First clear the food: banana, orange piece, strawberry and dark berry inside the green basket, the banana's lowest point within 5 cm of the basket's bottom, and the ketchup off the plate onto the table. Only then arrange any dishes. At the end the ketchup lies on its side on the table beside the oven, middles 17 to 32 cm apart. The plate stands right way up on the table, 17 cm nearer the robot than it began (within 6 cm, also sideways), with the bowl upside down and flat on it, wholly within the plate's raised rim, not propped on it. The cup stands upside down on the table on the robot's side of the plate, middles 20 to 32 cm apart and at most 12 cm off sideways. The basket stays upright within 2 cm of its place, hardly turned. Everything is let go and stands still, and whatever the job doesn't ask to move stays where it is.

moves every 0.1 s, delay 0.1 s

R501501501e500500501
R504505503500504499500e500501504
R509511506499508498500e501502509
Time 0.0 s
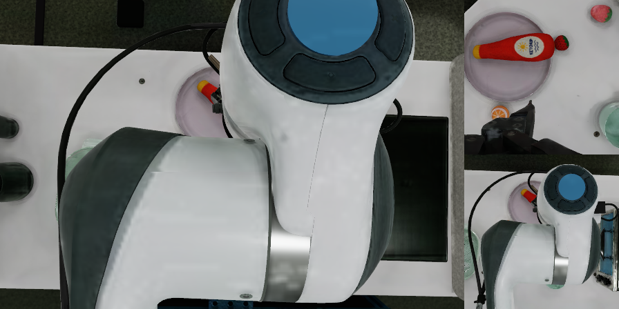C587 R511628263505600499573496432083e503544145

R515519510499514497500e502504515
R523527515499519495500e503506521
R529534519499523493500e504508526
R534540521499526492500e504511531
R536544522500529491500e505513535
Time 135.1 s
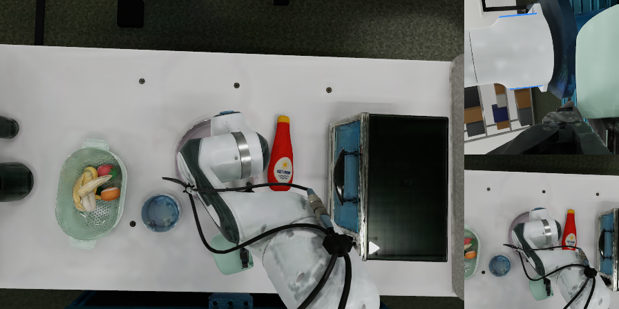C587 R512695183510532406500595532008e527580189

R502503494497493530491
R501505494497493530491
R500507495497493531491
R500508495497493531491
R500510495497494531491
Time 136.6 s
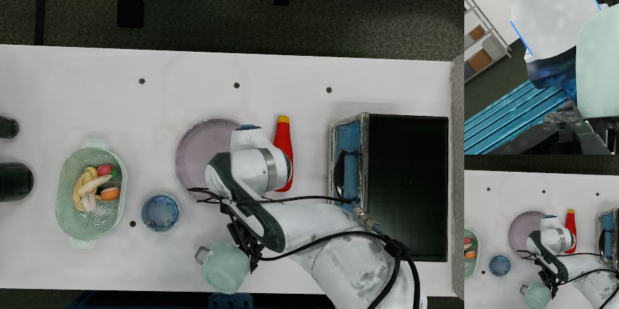C587 R516707177500532405413547516008e544588185

R496522501499494532491
R496527502499495531491
R496530504499496528491
R496525505499498522491
R495524505499499515491
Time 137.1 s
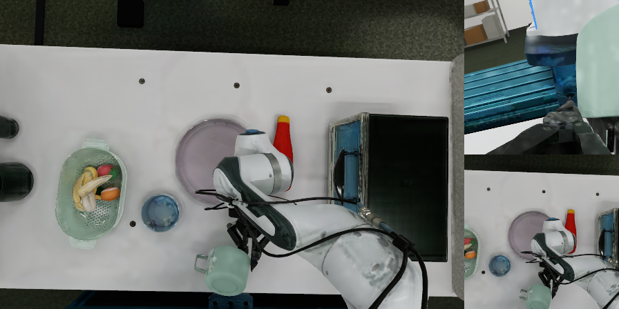C587 R516716175498532405402518508008e550595185

R495521506499500510491e515535501
R497519506499500508491e513533501
R496516506498500507491
R496511505498501506491
R497509504498501505491
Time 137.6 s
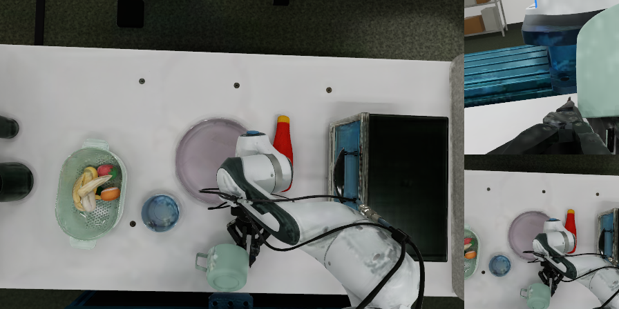C587 R515723176497533406401512508008e553603185

R498508504498501504491e510523498
R499508504498500504491e510524498
R498509503498501504491
R498508502498501504491
R498507502498501503491
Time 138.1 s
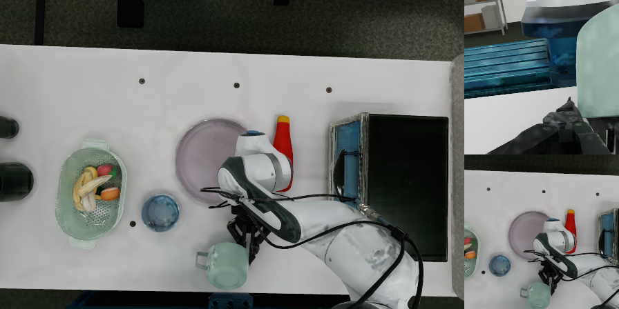C587 R515724176497532405401510507008e554606185

R497507502498501503491
R497507503498501502491
R497507503
R497507503
R497507503
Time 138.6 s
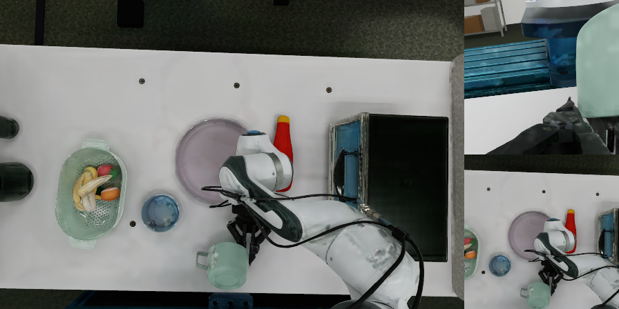C587 R515725176496531405401510507008e555608185

R497506502
R497506502
R497505502
R498504501
R498504501
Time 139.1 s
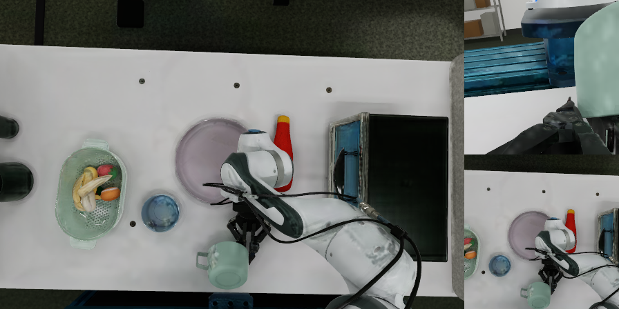C587 R515725176495529404401509508008e555611185

R498504501
R498503501
R498503501
R498503501
R498503501
R498503501
R498503501
R498503501
R498503500
R498503500
R498503500
R498502500
R498502500
R498502500
R498502500
R498502500
R499502500
R499502500501500500536
R499502500501500500536
R499502500501500500535
R502492494498499500524
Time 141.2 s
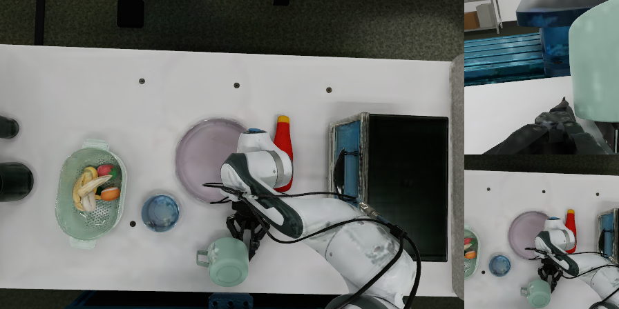C587 R514729178494533406401508509031e555612185

R505488493497499499512
R506488494497499499500
R506488495497499499500
R505489497
R503491499
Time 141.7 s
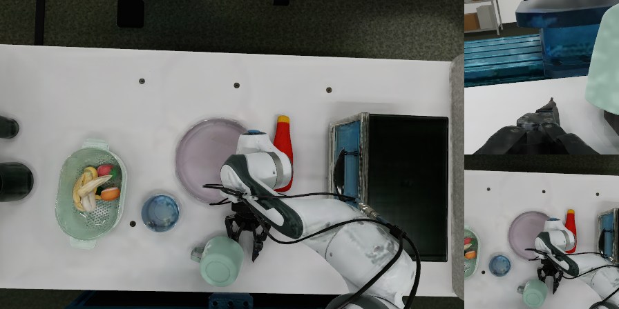C587 R514728177494531405401508508043e556612185

R502494501
R501495501
R500496501
R499502505
R498507509501500500500
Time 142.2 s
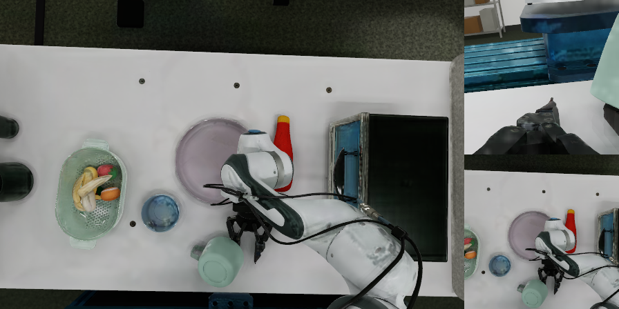C587 R515727177495531405401509508043e556611185

R498509518503500500500
R498511526506500500500
R498511534509500500500e498503502
R499511538511500500500e500501501
R501510540512500500500
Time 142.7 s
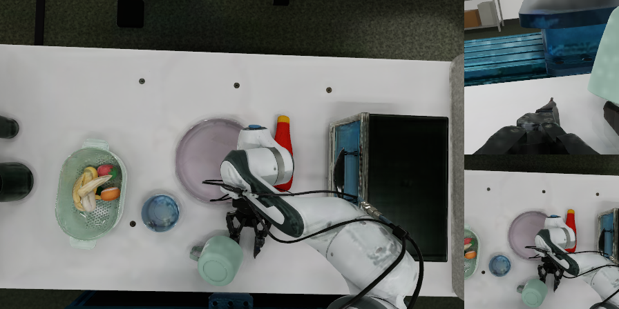C587 R515727183495536407401508508043e555610186

R501510540512500500500
R503509540510501500500
R503508541508501500500
R503499544505500501500
R503491548503500501500
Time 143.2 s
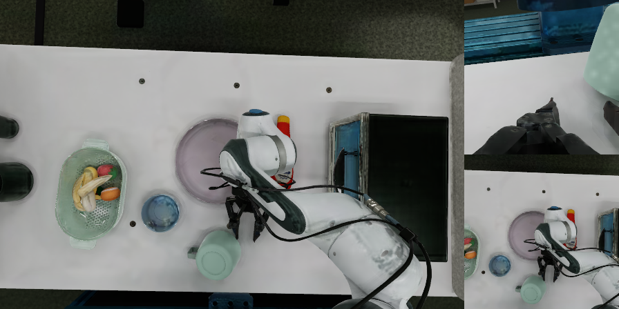C587 R515726196494546411401508511043e553608186

R496474548501500502500e485509513
R487461547500502504500e484506513
R471467536498506506500
R459479525497511508500
R454492516496513507500
